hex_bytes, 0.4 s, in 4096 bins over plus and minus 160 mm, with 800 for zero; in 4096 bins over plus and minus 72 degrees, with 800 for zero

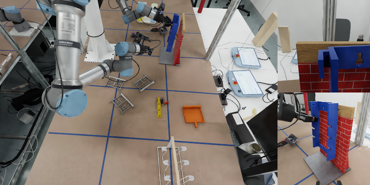R 88 696 868, 58 50 64, 74 1 -68, 31. L 294 695 1168, 91 37 -19, -20 -2 -98, 10. Camera 972, 1 82 58, 100 -1 0

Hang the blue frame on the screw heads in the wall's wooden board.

8028067FE8057FF800A3A81B7FE8497F87FB801FFF
